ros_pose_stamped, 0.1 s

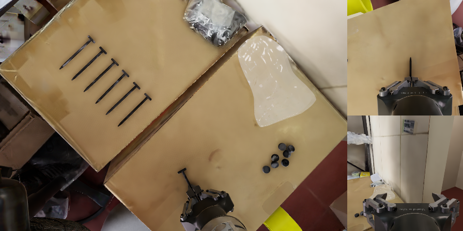R 420 -334 205, 93 27 -25, 27 -96 0, 102. L 417 28 58, 15 9 -98, -48 88 1, 3. Camera 596 150 729, -5 -12 -99, 1 -99 12
right_pose: {position: {x: 0.4197, y: -0.3342, z: 0.2048}, orientation: {x: -0.784, y: -0.108, z: -0.605, w: 0.086}}
right_gripper: {position: 0.1018}
left_pose: {position: {x: 0.4175, y: 0.0281, z: 0.0581}, orientation: {x: -0.249, y: 0.965, z: 0.025, w: 0.085}}
left_gripper: {position: 0.0029}

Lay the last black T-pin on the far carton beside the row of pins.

left_pose: {position: {x: 0.4175, y: 0.0280, z: 0.0581}, orientation: {x: -0.248, y: 0.965, z: 0.024, w: 0.085}}
left_gripper: {position: 0.0000}
